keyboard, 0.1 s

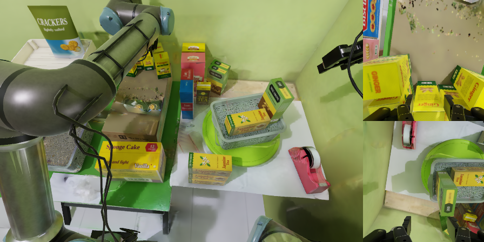R 370 347 370, -9 92 39, -98 -2 -19, 57. L -190 566 724, -1 99 14, -100 0 -9, 51. Camera 771, -4 85 53, 100 4 0

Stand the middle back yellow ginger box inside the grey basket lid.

R> x1 L> x9
